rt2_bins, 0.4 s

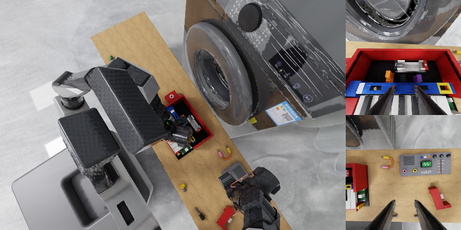R 285 -314 493, 1 0 -100, -5 -100 0, 30. L 292 -19 404, 50 0 -86, 1 -100 0, 28. Camera 186 -105 1167, 13 19 -97, 83 -56 0

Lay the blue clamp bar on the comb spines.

0 128 128 128 128 128 128 169 128 128 123 128 128 128 214
